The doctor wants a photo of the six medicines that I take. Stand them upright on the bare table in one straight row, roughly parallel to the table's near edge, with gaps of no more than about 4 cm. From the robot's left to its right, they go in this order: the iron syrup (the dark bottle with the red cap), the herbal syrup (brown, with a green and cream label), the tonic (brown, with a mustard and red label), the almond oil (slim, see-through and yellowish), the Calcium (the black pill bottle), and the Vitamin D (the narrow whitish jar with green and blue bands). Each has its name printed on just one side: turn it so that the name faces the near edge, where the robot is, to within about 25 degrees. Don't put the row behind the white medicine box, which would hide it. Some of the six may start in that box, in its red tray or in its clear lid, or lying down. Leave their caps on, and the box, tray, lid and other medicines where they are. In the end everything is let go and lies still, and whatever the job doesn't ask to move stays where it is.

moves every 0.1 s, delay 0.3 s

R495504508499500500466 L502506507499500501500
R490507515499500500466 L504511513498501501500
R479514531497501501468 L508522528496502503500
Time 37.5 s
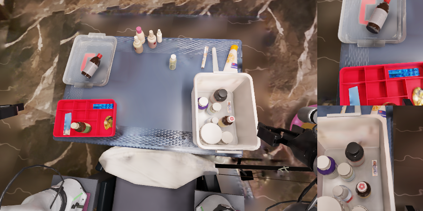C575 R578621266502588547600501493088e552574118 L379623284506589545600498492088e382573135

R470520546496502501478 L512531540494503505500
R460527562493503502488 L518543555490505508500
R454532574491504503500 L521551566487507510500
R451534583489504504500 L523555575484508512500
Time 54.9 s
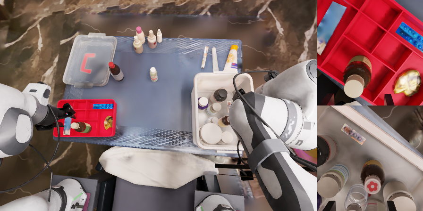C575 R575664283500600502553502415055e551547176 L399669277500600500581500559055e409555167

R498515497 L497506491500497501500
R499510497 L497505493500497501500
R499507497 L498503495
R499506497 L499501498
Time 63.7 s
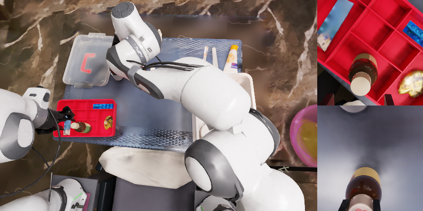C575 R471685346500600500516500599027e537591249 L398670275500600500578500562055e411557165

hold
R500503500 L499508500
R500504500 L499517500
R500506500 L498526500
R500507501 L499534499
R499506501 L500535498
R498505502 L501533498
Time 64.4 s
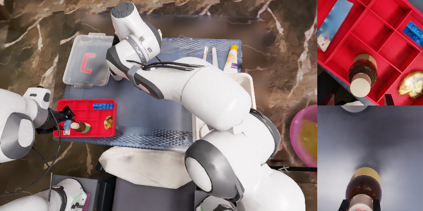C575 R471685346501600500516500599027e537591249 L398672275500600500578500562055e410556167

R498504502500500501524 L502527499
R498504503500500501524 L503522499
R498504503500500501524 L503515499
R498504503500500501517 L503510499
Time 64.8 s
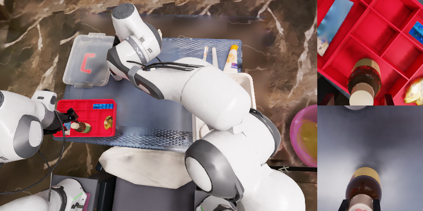C575 R472686345501600500516500599027e537591249 L397681275499600499579502561055e408553173

R498503503500500501508 L503507499
R498503503 L503505499
R498494503 L502504499501499500460
R498485503 L501503499500500500460
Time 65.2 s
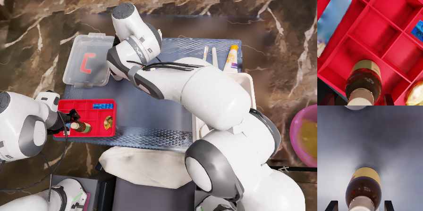C575 R472686345501600499516500599051e537591249 L397684275499600499579501561055e407552177

R507469499500502500500 L500501499500500500460
R517455494500504500500 L500500500500500500460e506502499
R541447482499508499500 L500500500500500500465e506502499
R562446471498511498500 L500500500500500500471
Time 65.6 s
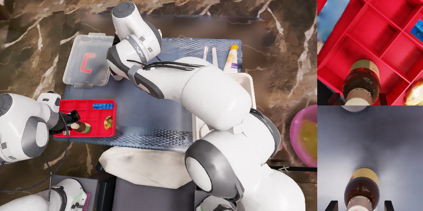C575 R471684347499600501516500599051e538589248 L398685275499600499579501562034e408552177

R580454460497515497519 L500500499500501500472
R589462453497518497519 L500500499499501500472
R592471449498520497516 L500490499
R591478448499522497507 L500480499
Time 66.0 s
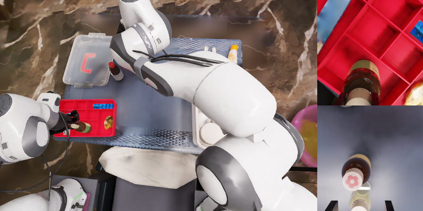C575 R484669346497600501525499597053e544579242 L398685275499600500578500562028e409552177

R590483448500523497500 L503458502
R590486448500524497500 L505437506
R589488449500524497500 L514419521501510501490
R588489451500524497500 L521410532502521502490
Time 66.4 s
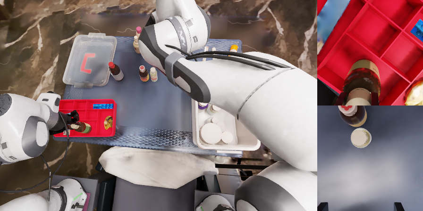C575 R511661337498600499543502590069e554564229 L398683275500600498578501562028e410553175

R585492453501522497500 L533415545501534502490
R581495455501521498500 L542423553500543501490
R573502458501518498500 L548436560498551500490
R566507461501515498500 L552447565496557500490
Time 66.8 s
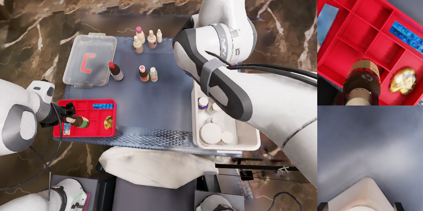C575 R539657327498600498563503578069e559555215 L404662283499600501588500548028e411555171

R553516467501511498500 L553458569495560500490
R543523472501509499500 L553466571494561500490
R526528479500506499500 L553473573494562500490
R514531485500503499500 L552478573494563500490
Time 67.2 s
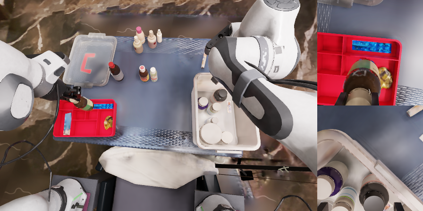C575 R563659318499600499576501565069e561551206 L419644300498600505600502493028e405551181

R504528490 L552487575495563500490
R499525495 L552496576495562500490
R498517497 L549515574495561501490
R498510499 L546533572495560501490
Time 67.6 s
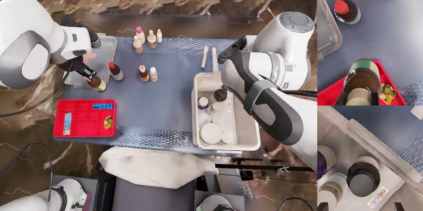C575 R570667313499600499579501561069e562551205 L436638319499600504574503433028e396549206

R499505500 L536552560495555501490
R499502500 L528566550496551501490e498550582
R499502500 L516570536497544502490e501543562
R499502500 L509569529499539502490
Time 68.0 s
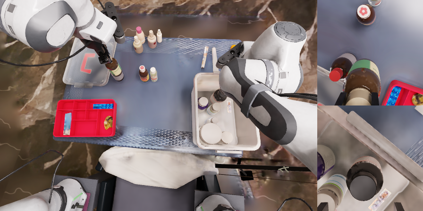C575 R570671312499600499579502561069e563551206 L450644337501600503519503402028e389556232

R499502500 L503562521501532503490
R499502500 L499556517502527503490
R499502500 L496548514502519504490
L494543511502514504490
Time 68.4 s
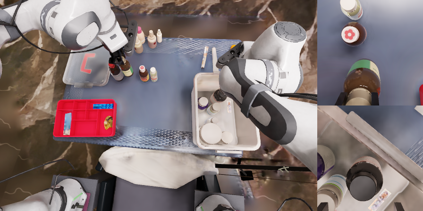C575 R570671312499600499579501561069e563551206 L456666343504600498477499403028e387567249

L493536509503509505490
L493530508503505505490
L492519507503503505490
L492511507503501505490
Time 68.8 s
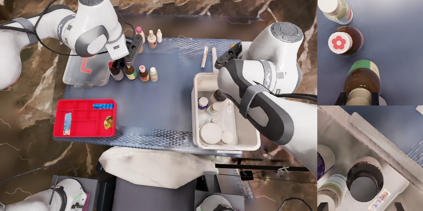C575 R569671312500600499579501562069e563551206 L456679345505600497461499408028e386573255

L491506507503501505490
L490504507503501506490
L490504507503501506490
L490504507503501506490
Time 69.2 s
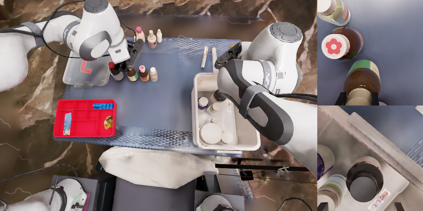C575 R569672312500600499579501561069e563551206 L457683345505600497459500409028e386575257

L492503506502500505490
L495500504502499503490
L497498503
L498497502
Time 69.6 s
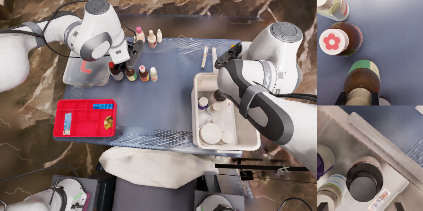C575 R570672312500600499579501561069e563551206 L455684346502600499458499409028e386575257

L498497501
L499498499
L499499498
L499500498
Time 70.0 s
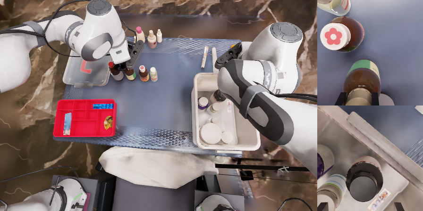C575 R570672312500600499579501561069e563551206 L455684347501600500458500409028e387575257

L499501498
L499501498
L499501498
L499501498
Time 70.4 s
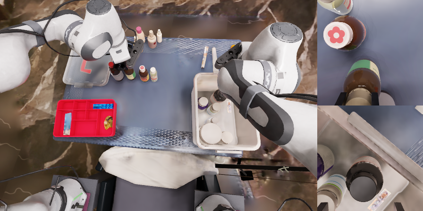C575 R570671312500600499579501561069e563551206 L454684347500600500459500409028e387575257

L499501498
L499501498
L499500498
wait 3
R500504500500506500500 L500501499
R500509499500511500500 L500503499
R500516499500523500500 L500504499
R500522499500532500500 L500505500
R500524499500537500500 L500504501
R500525499500539500500 L501503502
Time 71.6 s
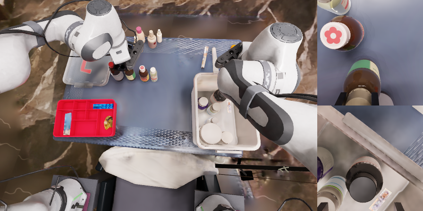C575 R569673313500600499585500553069e563551207 L454684347500600500459500409028e387575257

R500523499500538500500 L501502502500500500524
R500521498500536500500 L502502502500500499524
R499520498500531499500 L502502502500500499524
R499519498499527499500 L502502502500500499517
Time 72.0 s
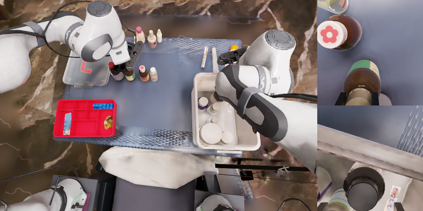C575 R569679313499600500598501517069e564552210 L454685346500600499459499409028e387575257

R499520498499519499500 L502502502500500499509
R500521499499512499500 L502503502
R500520499500506499500 L502493502
R500518499500503500500 L502483502
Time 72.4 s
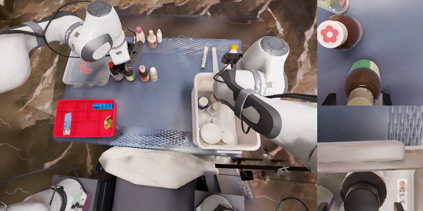C575 R569684312499600500599501489069e565554212 L454685346500600499459499409052e387575257

R500513498 L493466495500498499500
R500507498 L484452486500495500500
R500504498 L464443469499488500500
R500502498 L446442454498482500500
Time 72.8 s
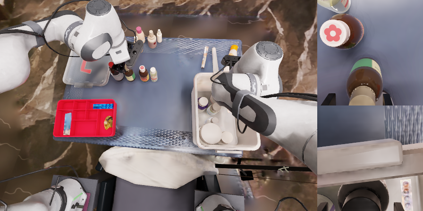C575 R569689313499600500599501485069e565555215 L454682348500600501459501409052e386572255

R500502498499501499460 L431448441497475501500
R500502498499501499460 L421455433497471502500
R500502498499501499460 L418462428498468503500
R500502498499500499460 L418467427499466504500
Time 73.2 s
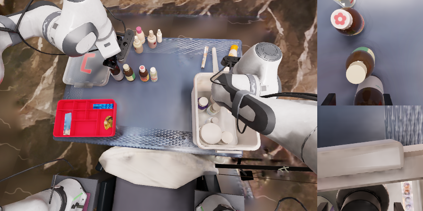C575 R569690313499600500599501484067e565555215 L444665342503600501474502404052e385562242

R500501498500500500460 L420471428500467505500
R501501498500500500460 L422473430500469505500
R501501498500500500460 L427475435500473504500
R501501498500500500460 L434477440501476503500
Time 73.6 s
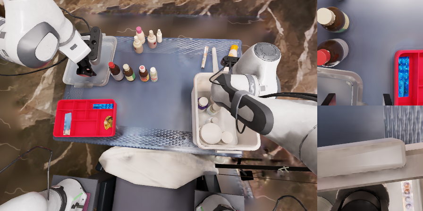C575 R569690312499600500599500484041e565555216 L422653326503600499507499400052e389550217

R500492498 L444482447501481501500e529506435
R500483498500499500490 L452485452500484500500e522508446
R500464498500493500490 L463489458499489499500
R500447498500487500490 L472492464499492498500
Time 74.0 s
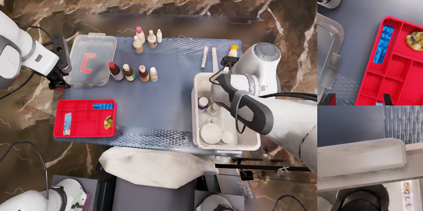C575 R569690312499600500599500484041e565555215 L401645310499600501535501406052e400548195

R500424498499476500490 L482495471499495498500
R498408498499468501490 L488497476499497498500
R496398498499460502490 L496500483
R494395497499454503490 L501502488498501497500
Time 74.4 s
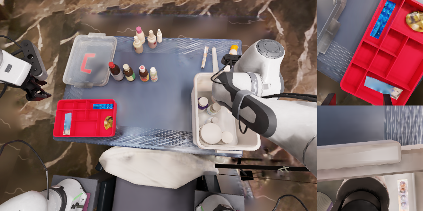C575 R570682313501600500600499494041e563553211 L388641301498600501547502412052e405550184

R484398501499449503490 L505503491498502497500
R474402506499445503490 L506503493498503497500
R453421517498441503490 L506503493498503497500
R436437526498439503490 L506503494498503497500
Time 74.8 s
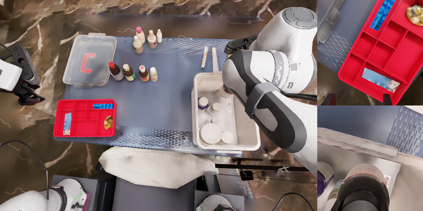C575 R571653313502600500593498536041e560549200 L386640298497600502549503413052e406551180

R424459533497438503490 L505502495498502498500
R420474538497438503490 L503501497
R421484542496438503490 L501501498
R424489545496438502490
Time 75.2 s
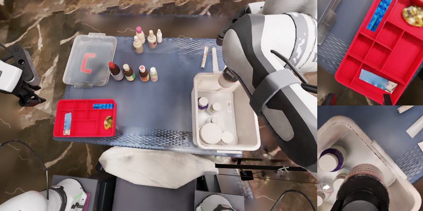C575 R556632318503600502557497582041e558549199 L387641297499600501548501412052e406551180

R426497546497438501490
R426504547497437502490
R430523543497438502490
R435538541497438502490
